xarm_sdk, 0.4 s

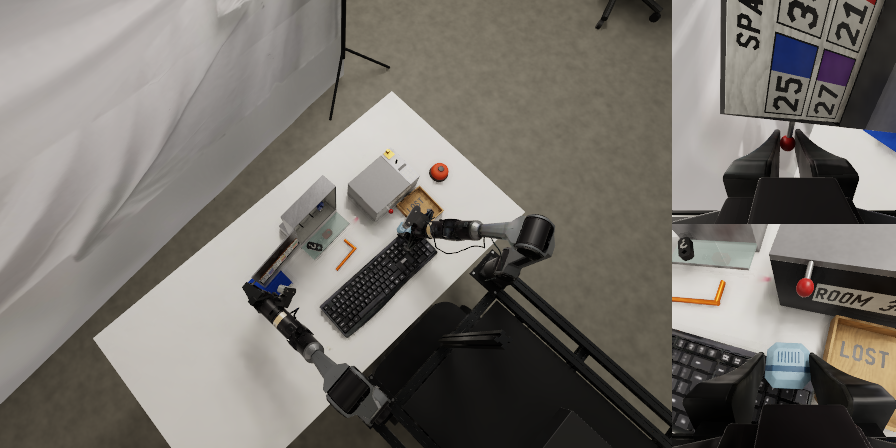R 312 -179 59, 53 20 -83, 23 -97 -8, 50. L 493 339 205, 98 8 -17, -15 -21 -97, 17. Camera 189 252 1434, 21 -19 -96, -68 -73 -1
right.set_servo_cartesian([311.9, -178.5, 59.2, -174.4, -33.7, 10.4])
right.set_gripper_position(426)
left.set_servo_cartesian([493.2, 338.9, 204.8, -99.9, -11.1, -83.3])
left.set_gripper_position(144)

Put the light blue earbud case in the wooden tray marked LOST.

right.set_servo_cartesian([305.7, -236.8, 61.2, -176.9, -38.2, 5.5])
right.set_gripper_position(390)
left.set_servo_cartesian([515.3, 340.7, 203.9, -100.6, -11.4, -83.3])
left.set_gripper_position(96)
